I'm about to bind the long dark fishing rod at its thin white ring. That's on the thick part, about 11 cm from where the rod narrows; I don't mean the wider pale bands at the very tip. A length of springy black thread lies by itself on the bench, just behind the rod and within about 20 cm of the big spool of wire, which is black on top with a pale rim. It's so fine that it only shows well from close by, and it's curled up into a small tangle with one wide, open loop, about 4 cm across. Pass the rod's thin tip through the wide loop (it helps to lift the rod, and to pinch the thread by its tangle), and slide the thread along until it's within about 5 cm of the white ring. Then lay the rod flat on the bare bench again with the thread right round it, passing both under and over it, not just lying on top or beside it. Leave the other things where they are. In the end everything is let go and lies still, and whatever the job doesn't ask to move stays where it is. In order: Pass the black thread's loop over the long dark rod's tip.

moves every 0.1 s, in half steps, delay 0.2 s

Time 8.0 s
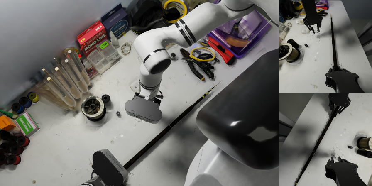C572 R504701305497600491404500529024e549596335 L485707254532591528567500425015e490628189

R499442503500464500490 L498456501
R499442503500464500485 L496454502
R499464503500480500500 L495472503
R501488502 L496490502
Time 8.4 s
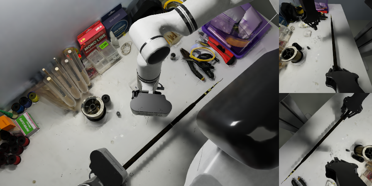C572 R504691305500600491400500506000e548590337 L485700254532591528567500426015e489627187

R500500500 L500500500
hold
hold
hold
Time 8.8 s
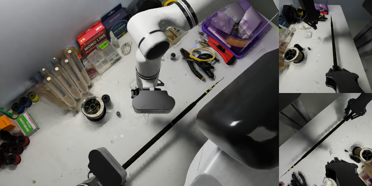C572 R504687305500600491400500498000e548587338 L485697254532591528567500425015e488626187

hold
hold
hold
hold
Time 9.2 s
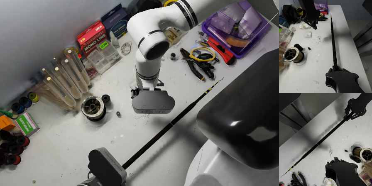C572 R504687305501600491400500498000e548587338 L485697254531591528567500425015e488626187

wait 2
R504518498500510500540
R505536497500522500540
R508546498500524500540
R507546496500524500535
R506542499500524500522
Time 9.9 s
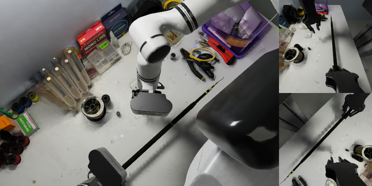C572 R504691305500600491400500508034e548590337 L485697254531591528567500425015e488626187

R505536497500520500511
R504530500500514500500
R504518498500508500500
R503514501502508499500
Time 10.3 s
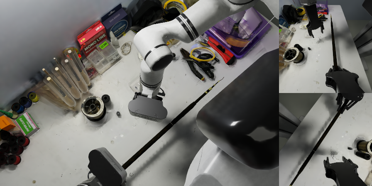C572 R505699305498600491403500524062e549594337 L485697254531591528567500425015e488626187

R502514499500508500500
R503516501500508500500
R503516501500508500500
R503516501501508502500
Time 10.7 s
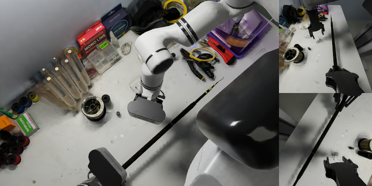C572 R506701304498600491404500529062e549596336 L485697254531591528567500425015e488626187

R504516500501508502500
R504512498
R502506499
hold
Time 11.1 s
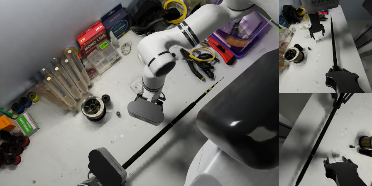C572 R506704304497600492406500535062e550598336 L485697254531591528567500425015e488626187

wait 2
R501512506
R501518506
R505520504
R503512501
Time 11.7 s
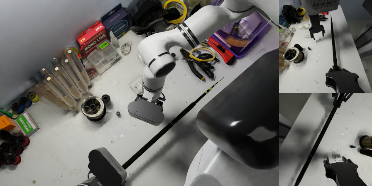C572 R506706305496600492406499535062e550599335 L485697254531591528567500425015e488626187

R501510502
R501512502
R503514501
R501510502
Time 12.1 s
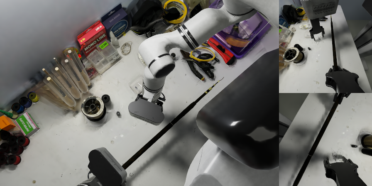C572 R506708306496600492406499535062e550600335 L485697254531591528567500425015e488626187

R500508500e503516494
R502510499e503516494
R503508496499500498460
R501502497499500498460
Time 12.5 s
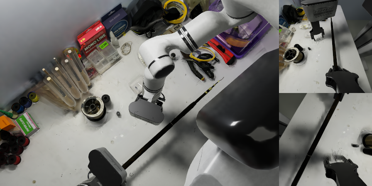C572 R507710306496600492406499535062e551602334 L485697254531591528567500425015e488626187

R499500498500500500460
R499498498500500500468
R499498498500500500480
R501500497500500500495
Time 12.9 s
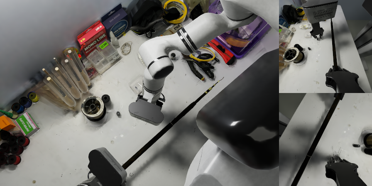C572 R507711306497600492406500535020e551603334 L485697254531591528567500425015e488626187

hold
hold
hold
hold
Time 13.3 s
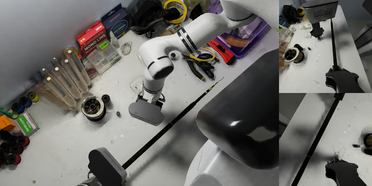C572 R507711306497600492406500535002e551603334 L485697254531591528567500425015e488626187

hold
hold
hold
hold
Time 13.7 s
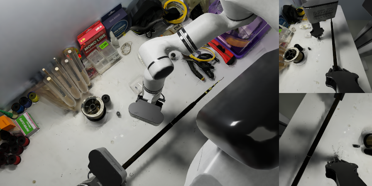C572 R507711306497600492406500535002e551603334 L485697254531591528567500425015e488626187

hold
hold
hold
hold
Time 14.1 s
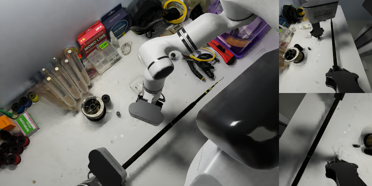C572 R507711306497600492406500535001e551603334 L485697254531591528567500425015e488626187

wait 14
R500482500
R500462500
R499454503500494500500
R500458504500488500500
R502462504500478500500
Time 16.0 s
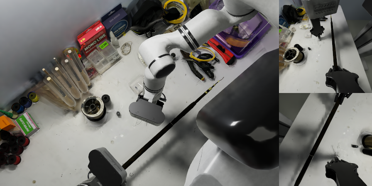C572 R507707305497600491406500534001e551601335 L485697254531591528567500425015e488626187

R504462503501468502500
R505460502500466500500
R505460502500466500500
R504458503500466500500
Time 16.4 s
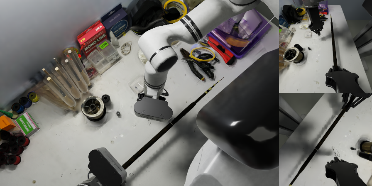C572 R508699305499600491401500515001e551596338 L485697254531591528567500425015e488626187

R504458500500466500500
R503458501501466502500
R504458500501466502500
R503474501502482499500
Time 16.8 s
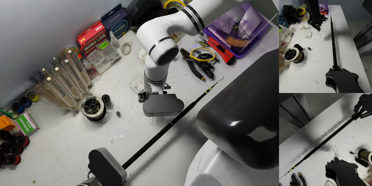C572 R509692305501600491400500493001e551591340 L485697254531591528567500425015e488626187

R499490503e500504500
Re503510501
hold
hold
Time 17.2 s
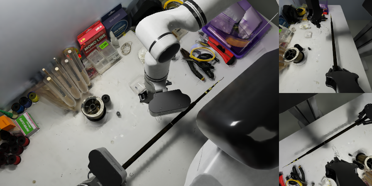C572 R510687305502600492402500478001e550588340 L485697254531591528567500425015e488626187

hold
hold
hold
hold
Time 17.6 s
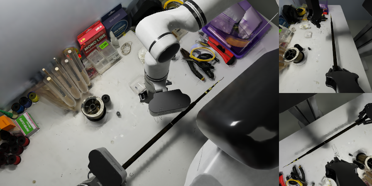C572 R510687305502600492402500478001e550589340 L485697254531591528567500425015e488626187

hold
hold
hold
hold
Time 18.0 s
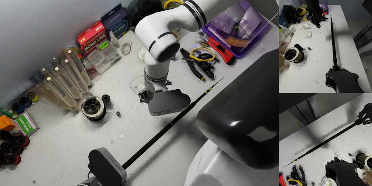C572 R510687305502600492402500478001e550589340 L485697254531591528567500425015e488626187

hold
hold
hold
hold
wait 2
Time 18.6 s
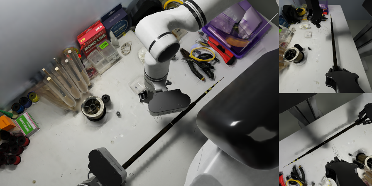C572 R510687305502600492402500478001e550589340 L485697254531591528567500425015e488626187

hold
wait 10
R524500519
R546500539
R551502550
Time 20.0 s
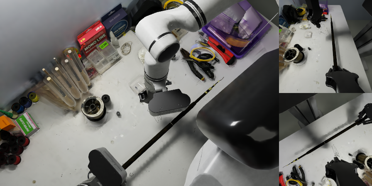C572 R511687305502600492402500478001e551589341 L485697254531591528567500425015e488626187

R549502549
R553502549
R552502547
R551502545
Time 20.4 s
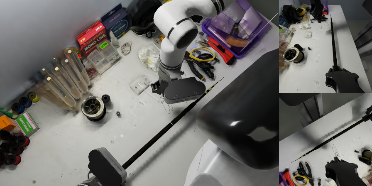C572 R521687313502600491402500478001e561588349 L485697254531591528567500425015e488626187

R555502548
R552502547e564502527
R552502547e567502523
R554502546
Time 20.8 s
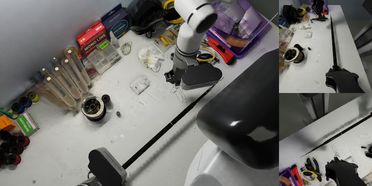C572 R530688321502600491403500478001e571587355 L485697254531591528567500425015e488626187

R551500545
R551500545
R557502547
R553502544
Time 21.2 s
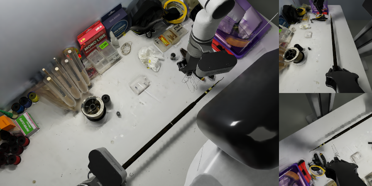C572 R540688330502600492403500478001e583586359 L485697254531591528567500425015e488626187

R553500544
R555500543
R552500542
R553502540
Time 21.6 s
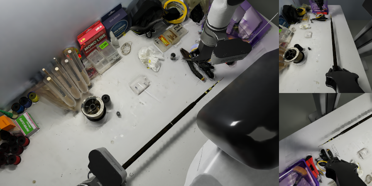C572 R550688339502600492403500477001e595583360 L485697254531591528567500425015e488626187

R557504542
R556504541
R555508523
R553514506e550502487
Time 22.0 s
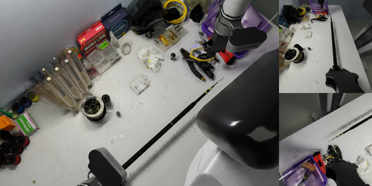C572 R563689349502600492403500477001e607580360 L485697254531591528567500425015e488626187

R538512500e536506490
R526510489
R519510481
R522510477
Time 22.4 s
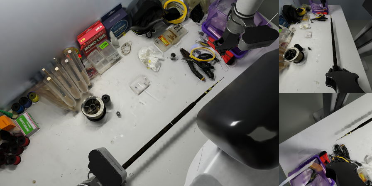C572 R571691351502600492402500478001e615580358 L485697254531591528567500425015e488626187

R514508488
R509506486
R505504484
R506504481
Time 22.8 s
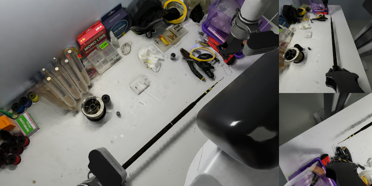C572 R574693348502600492402500478001e617580357 L485697254531591528567500425015e488626187

R503504485
R505506484
R504506482
R504504486
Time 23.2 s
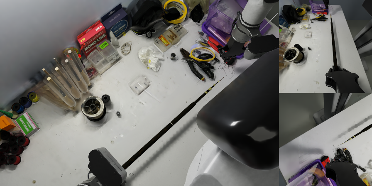C572 R575693345502600492402500479001e618581357 L485697254531591528567500425015e488626187

R501502493
hold
hold
hold
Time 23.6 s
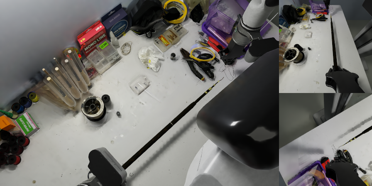C572 R575694343502600492402500478001e618582357 L485697254531591528567500425015e487626187

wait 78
R498498501 L500488500
R497498504 L500476500
R495500503 L498470501
R491500505 L498468501
R484498500 L500476500
R479498495 L500484500
